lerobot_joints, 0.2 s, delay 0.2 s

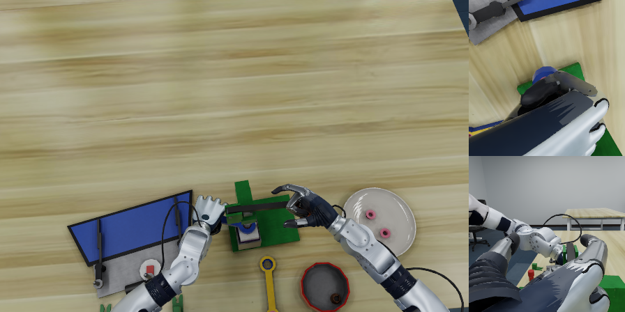R joints -35 -65 38 -13 69 -3 10, 301 -46 284, -21 96 18, 97 23 -5, 59, tips 17 59 138, 18 133 135, -1 78 86, -15 79 84, -29 84 78. L joints -39 49 -50 -17 36 34 -32, 339 88 109, 2 -15 -99, 96 -27 6, 15, tips -4 85 130, -7 113 131, 4 82 83, 18 84 81, 32 88 73. Camera 71 45 1030, 43 0 -90, -5 -100 -2
{"right_j1.pos": -35.3, "right_j2.pos": -64.6, "right_j3.pos": 38.4, "right_j4.pos": -13.0, "right_j5.pos": 69.5, "right_j6.pos": -2.5, "right_j7.pos": 9.6, "right_grip.pos": 64, "right_thumb_x.pos": 17.4, "right_thumb_y.pos": 59.4, "right_thumb_z.pos": 138.5, "right_index_x.pos": 18.0, "right_index_y.pos": 132.5, "right_index_z.pos": 134.7, "right_middle_x.pos": -0.6, "right_middle_y.pos": 77.9, "right_middle_z.pos": 85.7, "right_ring_x.pos": -15.0, "right_ring_y.pos": 79.4, "right_ring_z.pos": 84.0, "right_little_x.pos": -29.4, "right_little_y.pos": 83.9, "right_little_z.pos": 77.8, "left_j1.pos": -39.4, "left_j2.pos": 48.7, "left_j3.pos": -49.8, "left_j4.pos": -16.7, "left_j5.pos": 36.1, "left_j6.pos": 34.0, "left_j7.pos": -31.9, "left_grip.pos": 17, "left_thumb_x.pos": -3.9, "left_thumb_y.pos": 84.7, "left_thumb_z.pos": 130.3, "left_index_x.pos": -6.8, "left_index_y.pos": 113.3, "left_index_z.pos": 130.7, "left_middle_x.pos": 3.8, "left_middle_y.pos": 81.7, "left_middle_z.pos": 83.3, "left_ring_x.pos": 18.0, "left_ring_y.pos": 83.7, "left_ring_z.pos": 80.8, "left_little_x.pos": 31.9, "left_little_y.pos": 88.1, "left_little_z.pos": 73.4}

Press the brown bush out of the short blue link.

{"right_j1.pos": -31.6, "right_j2.pos": -60.1, "right_j3.pos": 41.8, "right_j4.pos": -7.7, "right_j5.pos": 63.5, "right_j6.pos": -7.0, "right_j7.pos": 12.1, "right_grip.pos": 67, "right_thumb_x.pos": 17.2, "right_thumb_y.pos": 60.0, "right_thumb_z.pos": 138.4, "right_index_x.pos": 17.7, "right_index_y.pos": 131.8, "right_index_z.pos": 134.8, "right_middle_x.pos": -0.6, "right_middle_y.pos": 77.9, "right_middle_z.pos": 85.7, "right_ring_x.pos": -15.0, "right_ring_y.pos": 79.4, "right_ring_z.pos": 84.0, "right_little_x.pos": -29.4, "right_little_y.pos": 83.9, "right_little_z.pos": 77.8, "left_j1.pos": -39.5, "left_j2.pos": 48.8, "left_j3.pos": -49.6, "left_j4.pos": -16.8, "left_j5.pos": 35.8, "left_j6.pos": 33.8, "left_j7.pos": -32.0, "left_grip.pos": 0, "left_thumb_x.pos": -3.9, "left_thumb_y.pos": 84.6, "left_thumb_z.pos": 130.3, "left_index_x.pos": -6.7, "left_index_y.pos": 113.0, "left_index_z.pos": 130.6, "left_middle_x.pos": 3.8, "left_middle_y.pos": 81.7, "left_middle_z.pos": 83.3, "left_ring_x.pos": 18.0, "left_ring_y.pos": 83.7, "left_ring_z.pos": 80.8, "left_little_x.pos": 31.9, "left_little_y.pos": 88.1, "left_little_z.pos": 73.4}
